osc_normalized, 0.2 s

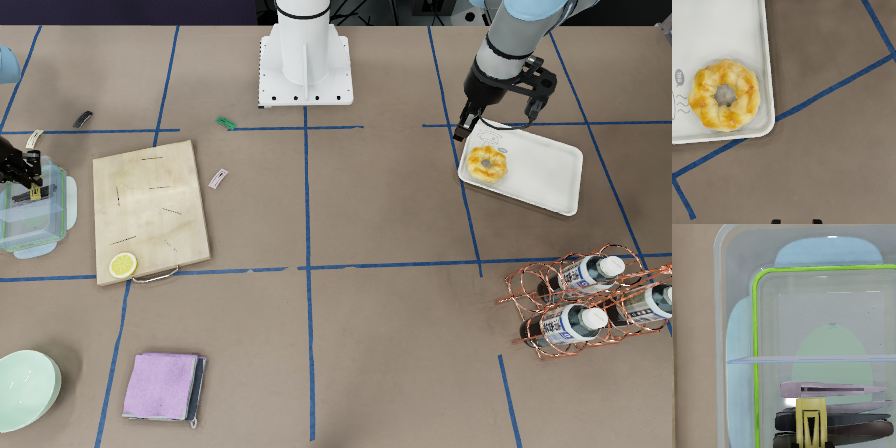R 376 -639 49, 0 0 -100, 22 -97 0, 20. L 384 318 205, 0 1 -100, 86 -51 0, 24. Camera 853 1 810, -41 6 -91, 6 100 4

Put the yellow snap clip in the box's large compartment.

[-0.010, -0.006, 0.140, 0.001, 0.001, -0.004, 0.22, 0.000, 0.000, 0.000, 0.000, 0.000, 0.000, 0.45]
